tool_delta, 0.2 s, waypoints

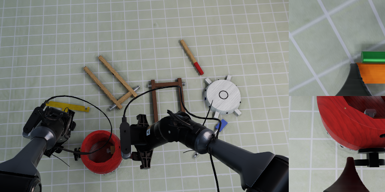R -39 994 243, -50 87 -2, -8 -2 100, 47. L -251 1061 289, -16 99 7, 42 0 91, 48. Camera 1074, 0 93 37, 100 0 0

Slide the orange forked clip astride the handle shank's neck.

R500500500500500500499 L500500496500500500458
